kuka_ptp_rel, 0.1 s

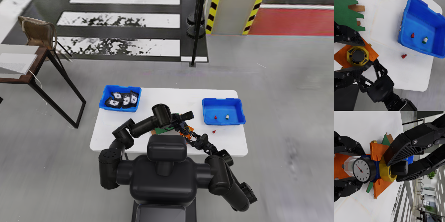R joints 19 -36 13 -100 -18 -7 30, 379 -133 72, 61 73 -31, 77 -64 0, 44. L joints -49 9 -56 -111 35 90 -14, 378 -137 162, 13 -50 -86, -97 -26 1, 48. Camera -150 -28 1323, 50 3 -86, 5 -100 -1

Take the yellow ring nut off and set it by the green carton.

R: PTP_REL {A1 0.01, A2 0.00, A3 0.02, A4 -0.12, A5 0.00, A6 -0.13, A7 0.06}
R: GRIP(0.0)
L: PTP_REL {A1 -0.28, A2 0.89, A3 -3.60, A4 -4.78, A5 -14.83, A6 0.07, A7 -14.84}
L: GRIP(4.2)
